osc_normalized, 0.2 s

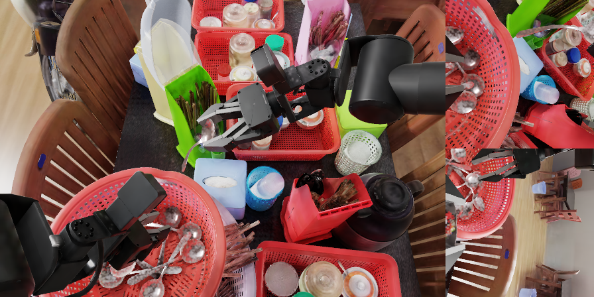R 456 -37 350, 7 91 -40, 100 -7 0, 43. L 346 98 272, 29 -48 -83, -91 -40 -8, 26. Camera 142 35 880, 46 -14 -88, -30 -95 0

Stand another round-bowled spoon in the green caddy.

[0.161, -0.043, 0.009, -0.083, 0.050, -0.336, 0.41, -0.170, 0.126, -0.047, 0.294, 0.057, -0.024, 0.25]
